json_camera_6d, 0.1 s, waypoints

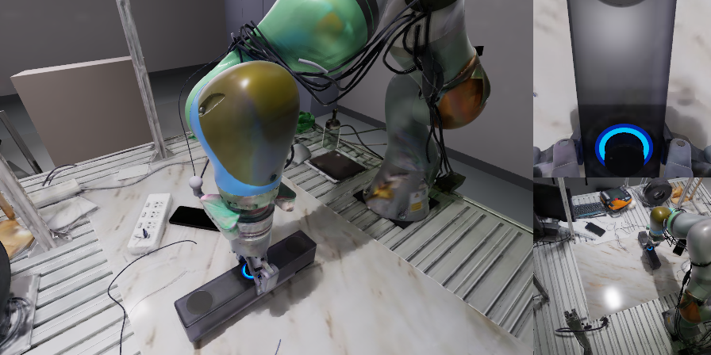R -30 211 582, -1 81 58, -58 -48 66, 60. Camera 574, 0 -81 -58
{"arm": {"position": [-0.030, 0.211, 0.582], "rotation": [-0.812, 0.338, -0.477, -0.584, -0.477, 0.657], "gripper": 0.060}}

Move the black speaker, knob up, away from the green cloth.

{"arm": {"position": [0.035, 0.217, 0.531], "rotation": [-0.810, 0.339, -0.478, -0.586, -0.475, 0.657], "gripper": 0.020}}
